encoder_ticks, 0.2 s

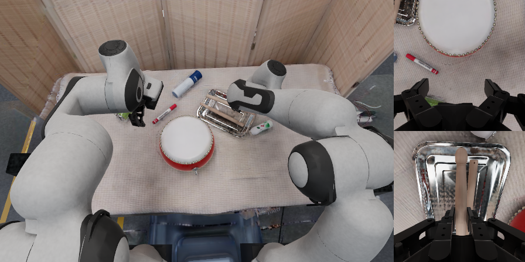R joints -5 26 13 -117 17 150 65, 627 -134 106, 13 26 -96, -89 46 0, 16. L joints -10 -6 8 -128 -4 121 61, 501 223 271, -2 -6 -100, -96 27 1, 85. Camera 71 39 1059, 42 0 -91, -1 -100 -1
1986,2339,2200,718,2237,3755,2790,16,1934,1982,2140,591,2007,3424,2743,85

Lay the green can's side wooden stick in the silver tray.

1987,2390,2188,741,2231,3783,2786,0,1935,1982,2140,591,2007,3424,2743,85
